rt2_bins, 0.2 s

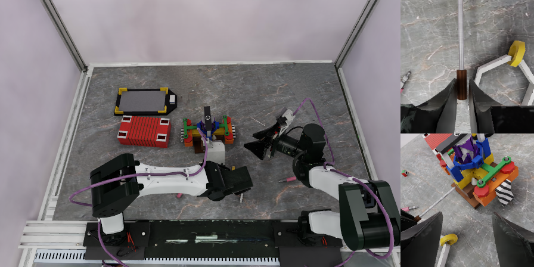R 279 -139 140, 53 84 -12, 77 -53 -34, 59. L 176 -6 66, 68 4 -73, 5 -100 -1, 12. Camera -172 6 956, 50 3 -86, 1 -100 -3

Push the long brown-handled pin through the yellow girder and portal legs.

0 128 128 128 128 128 128 75 132 127 129 128 128 131 255
